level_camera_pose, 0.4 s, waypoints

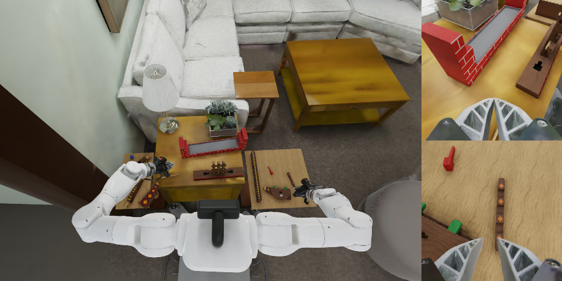R 517 1333 414, -17 86 48, 95 0 32, 24. L -246 1239 536, 58 68 45, 62 -1 -79, 0. Camera 1389, -1 87 50, 100 1 0
R629833353483586548595500532024 L438810384558568545562499421000

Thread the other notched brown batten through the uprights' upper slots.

R633835352486587548596500528024
